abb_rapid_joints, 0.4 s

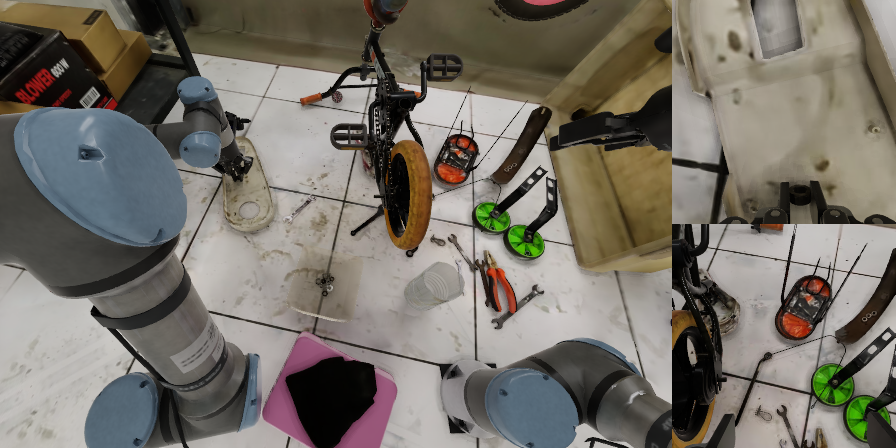R joints -72 -53 -111 -78 83 15, 373 -386 423, 48 2 -87, 1 -100 -2, 88. L joints -81 -116 -104 -50 90 10, 599 293 25, 0 0 -100, -2 -100 0, 17. Camera 67 7 743, 45 -3 -89, -1 -100 3
T_ROB_R: MoveAbsJ [-72.1,-53.3,-110.8,-77.7,82.6,15.1], vmax, fine, tool0;
T_ROB_R: g_MoveTo 87.6;
T_ROB_L: MoveAbsJ [-80.7,-115.7,-104.2,-50.1,90.0,10.4], vmax, fine, tool0;
T_ROB_L: g_MoveTo 16.9;

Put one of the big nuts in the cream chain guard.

T_ROB_L: MoveAbsJ [-80.8,-115.9,-104.3,-49.8,90.1,10.2], vmax, fine, tool0;
T_ROB_L: g_MoveTo 0.5;
